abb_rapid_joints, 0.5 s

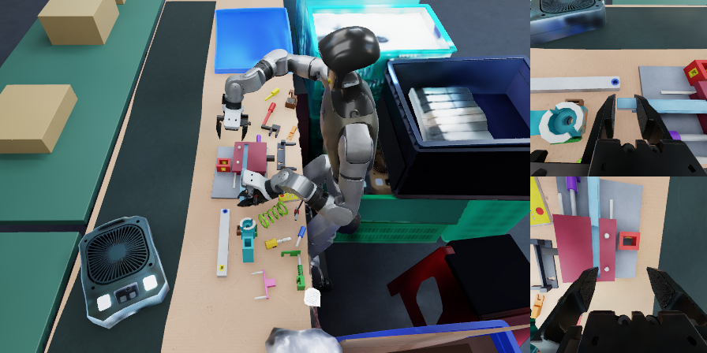R joints -81 -49 61 2 17 52 65, 329 -81 116, 14 29 -95, 99 -5 13, 67. L joints -12 27 -6 -34 -57 61 41, 306 129 58, 80 -6 -60, -7 -100 1, 25. Camera 260 737 948, -3 -61 -79, -100 5 0
T_ROB_R: MoveAbsJ [-81.4,-49.4,61.4,2.4,16.9,51.8,65.2], vmax, fine, tool0;
T_ROB_R: g_MoveTo 67.3;
T_ROB_L: MoveAbsJ [-12.5,27.0,-6.5,-34.1,-57.0,61.0,41.5], vmax, fine, tool0;
T_ROB_L: g_MoveTo 25.2;

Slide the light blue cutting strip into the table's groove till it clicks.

T_ROB_R: g_MoveTo 68.6;
T_ROB_L: MoveAbsJ [-13.8,23.7,-9.2,-34.4,-56.2,61.9,45.4], vmax, fine, tool0;
T_ROB_L: g_MoveTo 0.0;
